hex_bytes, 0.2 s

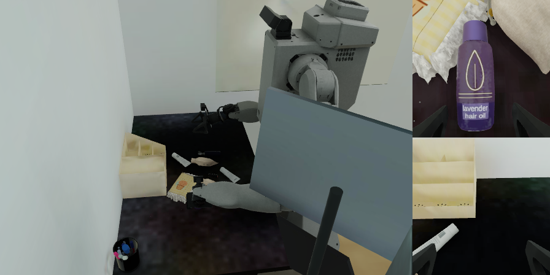R -66 1002 1573, -92 37 -11, -11 2 99, 89. L -33 1121 1116, -4 82 57, 100 -1 8, 64. Camera 1154, 0 56 83, 100 0 0

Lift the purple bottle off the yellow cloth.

8008008008008008000287F07FC84A80080080044E
